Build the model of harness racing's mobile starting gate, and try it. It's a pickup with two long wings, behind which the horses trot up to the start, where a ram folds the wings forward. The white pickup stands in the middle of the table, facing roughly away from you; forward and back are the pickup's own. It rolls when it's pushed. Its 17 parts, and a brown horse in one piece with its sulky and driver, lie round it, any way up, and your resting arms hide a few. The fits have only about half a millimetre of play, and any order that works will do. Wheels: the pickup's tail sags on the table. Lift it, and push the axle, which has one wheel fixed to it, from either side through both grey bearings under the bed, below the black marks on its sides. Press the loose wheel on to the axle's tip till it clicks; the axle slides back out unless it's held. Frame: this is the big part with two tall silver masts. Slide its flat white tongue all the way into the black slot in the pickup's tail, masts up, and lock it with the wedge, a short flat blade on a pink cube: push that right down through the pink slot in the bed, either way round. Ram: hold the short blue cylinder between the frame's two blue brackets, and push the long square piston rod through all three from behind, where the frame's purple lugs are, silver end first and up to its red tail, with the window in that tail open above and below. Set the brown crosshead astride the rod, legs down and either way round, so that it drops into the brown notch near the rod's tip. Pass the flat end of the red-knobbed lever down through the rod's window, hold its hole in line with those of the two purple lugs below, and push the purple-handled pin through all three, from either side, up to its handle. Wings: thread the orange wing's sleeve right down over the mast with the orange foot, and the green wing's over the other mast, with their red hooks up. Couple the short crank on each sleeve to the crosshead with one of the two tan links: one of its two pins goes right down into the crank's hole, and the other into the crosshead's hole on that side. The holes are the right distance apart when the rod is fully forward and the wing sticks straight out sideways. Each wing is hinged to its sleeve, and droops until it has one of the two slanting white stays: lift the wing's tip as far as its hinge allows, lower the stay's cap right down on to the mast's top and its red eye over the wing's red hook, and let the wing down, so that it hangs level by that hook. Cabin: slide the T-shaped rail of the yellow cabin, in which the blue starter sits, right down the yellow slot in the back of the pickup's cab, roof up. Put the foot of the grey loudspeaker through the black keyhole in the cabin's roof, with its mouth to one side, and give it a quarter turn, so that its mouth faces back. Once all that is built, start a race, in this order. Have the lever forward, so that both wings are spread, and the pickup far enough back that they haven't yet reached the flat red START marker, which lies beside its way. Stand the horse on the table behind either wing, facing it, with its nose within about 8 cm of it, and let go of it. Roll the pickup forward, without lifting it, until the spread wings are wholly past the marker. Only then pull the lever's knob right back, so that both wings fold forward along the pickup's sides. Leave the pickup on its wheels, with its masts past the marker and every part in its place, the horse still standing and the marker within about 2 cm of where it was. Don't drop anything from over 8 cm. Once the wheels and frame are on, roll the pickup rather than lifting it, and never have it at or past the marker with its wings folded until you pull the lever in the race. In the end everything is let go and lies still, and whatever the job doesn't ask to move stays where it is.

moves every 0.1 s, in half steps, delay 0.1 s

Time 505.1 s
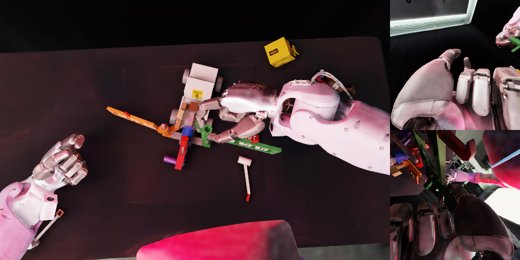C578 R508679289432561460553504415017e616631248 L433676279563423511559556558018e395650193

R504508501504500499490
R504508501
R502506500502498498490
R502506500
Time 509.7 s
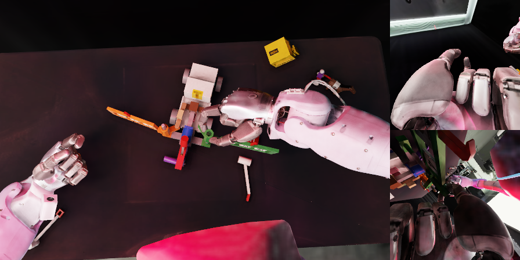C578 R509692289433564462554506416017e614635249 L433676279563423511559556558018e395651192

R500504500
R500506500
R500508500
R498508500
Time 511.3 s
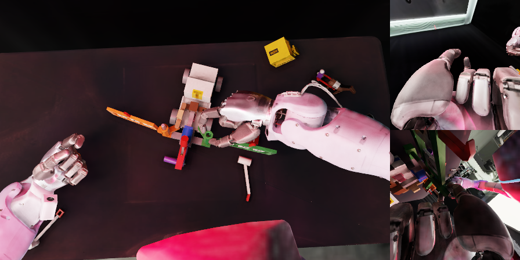C578 R509697289433564462554506416017e612637250 L433676279563423511559556558018e395651192

R500506500
R500506500e503510494
R500506500e503510494
R500506500
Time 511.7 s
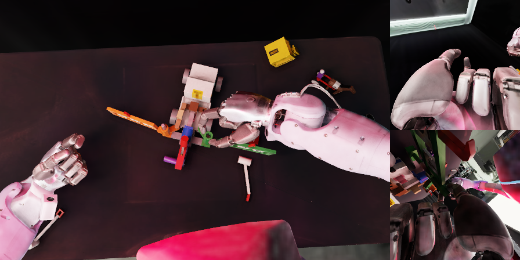C578 R509698289433564462554506416017e612639250 L433676279563423511559556558018e395651192

R500506500
R500506500
R498508500
R498506500
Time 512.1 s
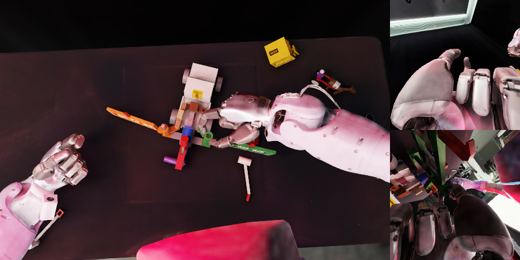C578 R509700289433564462554506416017e612639250 L433676279563423511559556558018e395651192

R500504500
R500506500
R500508500
R500508500
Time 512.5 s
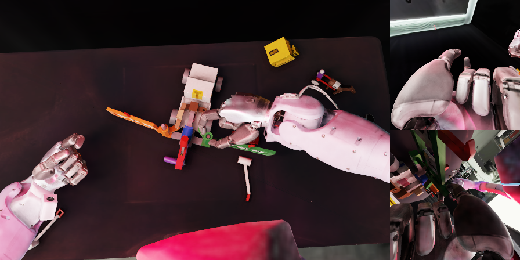C578 R509701289433564462554506416017e611640250 L433676279563423511559556558018e395651192

R500506500
R500504500
R498504500
R498506500
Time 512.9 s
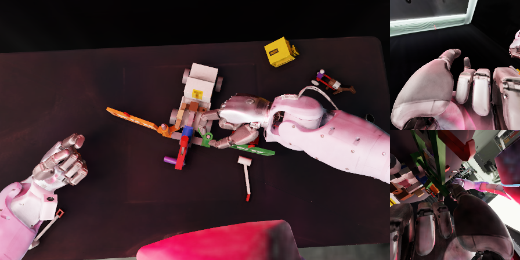C578 R509702289433564462554506416017e611640250 L433676279563423511559556558018e395651192

R500508500
R500508500
R500508500
R500504500
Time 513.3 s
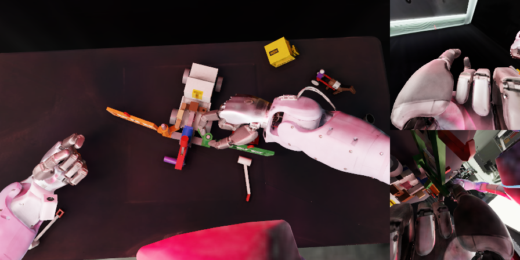C578 R509704289433564462554506416017e610641250 L433676279563423511559556558018e395651192

R500504500
R500506500
R500508500
R498508500e501512494
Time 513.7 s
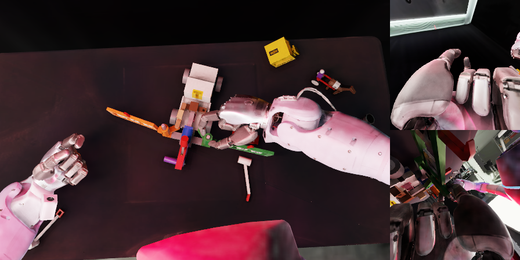C578 R509705290433564462554506416017e610642250 L433676279563423511559556558018e395651192

R498508500e501512494
R500504500
R500504500
R500506500
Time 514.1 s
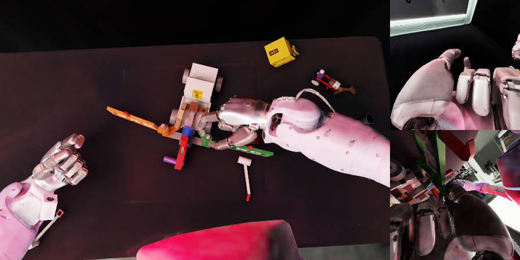C578 R509706289433564462554506416017e610643250 L433676279563423511559556558018e395651192

R500506500
R500506500
R500508500
R500506500
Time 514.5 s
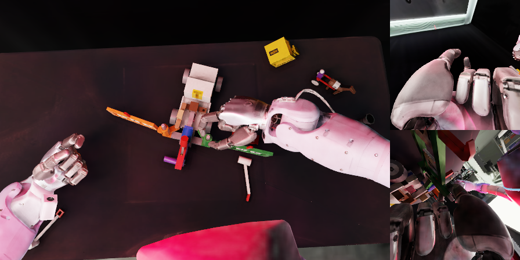C578 R509708290433564462554506416017e609644250 L433676279563423511559556558018e395651192

R498504500
R498506500
R500508500
R500508500
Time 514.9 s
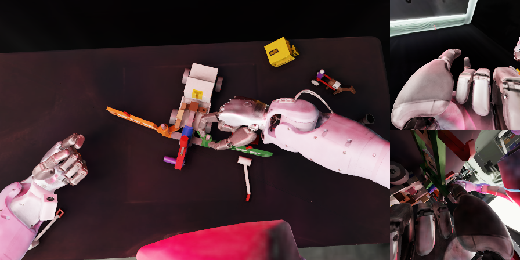C578 R509709290433564462554506416017e609645250 L433676279563423511559556558018e395651192

R500508500
R500504500
R500502500
R500502500
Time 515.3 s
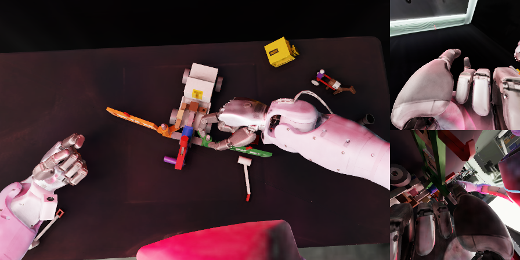C578 R509710290433564462554506416017e609645250 L433676279563423511559556558018e395651192

R498504500
hold
R500504500e503510494
R500504500e503510492
hold
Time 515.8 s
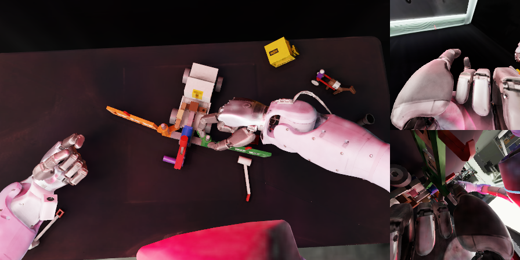C578 R509711290433564462554507416017e608646250 L433676279563423511559556558018e395651192

R500500500
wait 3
R500500500500500500516
R500500500500500500516
R500500500500500500514
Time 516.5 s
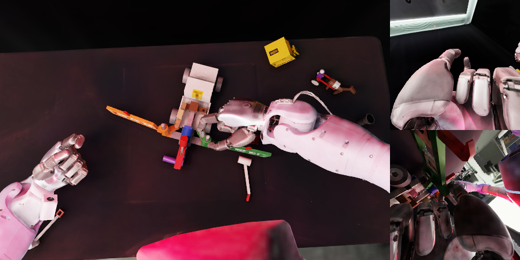C578 R509711290433564462554506416022e608647250 L433676279563423511559556558018e395651192

hold
hold
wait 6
R504488503 L496502497500500502500
R507478505 L494504497499502506500
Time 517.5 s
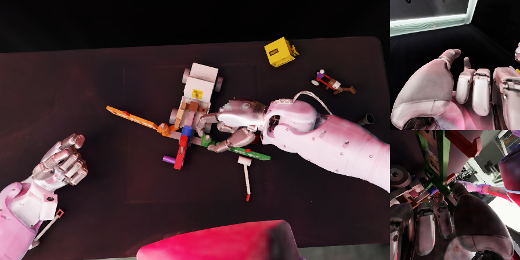C578 R509710289433564462554506416029e609646250 L433676279563423511559556558018e395651192

R509474507 L494504497499502508500
R509474505 L494502497501502508500
R509472505 L494504497501502510500
R507472507 L492504497499502510500
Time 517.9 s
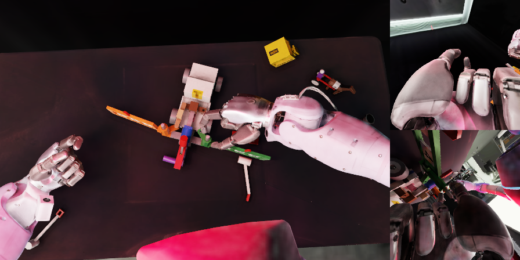C578 R511705290433564462554506416029e611644249 L432677278567427510556559558018e394650192

R507478505 L494504497499500508500
R504478503 L494504497501500506500
R502474502 L494504497501502508500
R502470502 L494504497499502508500
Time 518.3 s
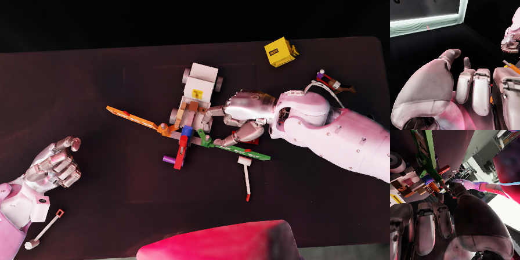C578 R512700291433564462554506416029e613642248 L431678278572431510553563557018e394648191

R502472502 L492504497499502508500
R502472502 L492504497499502508500
R502472502 L494504497499502508500
R500476502 L496504497501500508500
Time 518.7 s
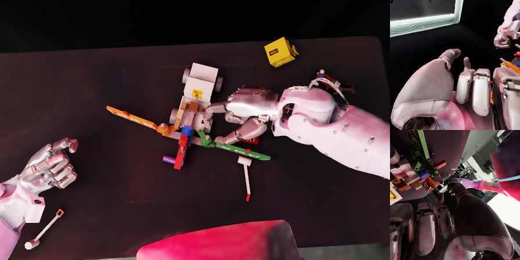C578 R512694292433564462554506416029e614639247 L430679277575435509550566556018e393647191

R500488500 L489508494500502516500
L481512489499504524500
L479514489500504528505
L479516491500504528505
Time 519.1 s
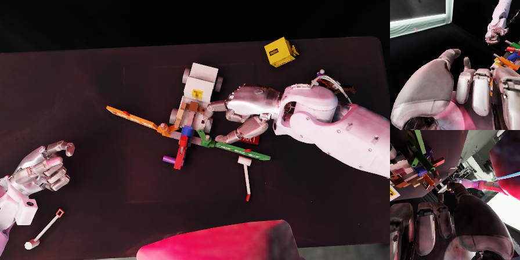C578 R512692292433564462554506416029e615638247 L428681275584446507542573555019e392644190

L479514491501504526508
L479514489501506526506
L479514491503506527507
L479514491503504527505
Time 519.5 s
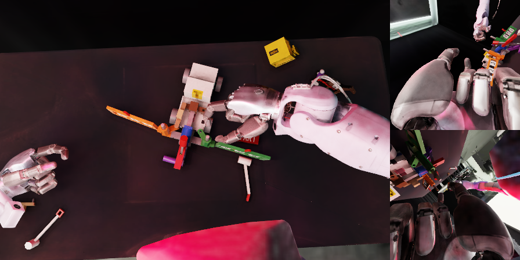C578 R512692292433564462554506416029e615638247 L424685273593464504529580553027e390640189

L479514491503504527507
L479514491502504529506
Re501510496 L479512491503504527508
Re501510496 L479512489504506527505
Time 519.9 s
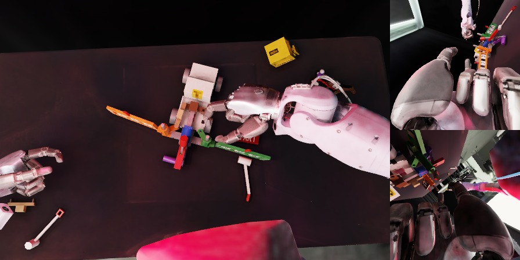C578 R512692292433564462554506416029e615638247 L420688271599484500513583554035e389636188

L481514489504506527500
L479512491504506527500
L479512491504506527500
L479514491505506525500
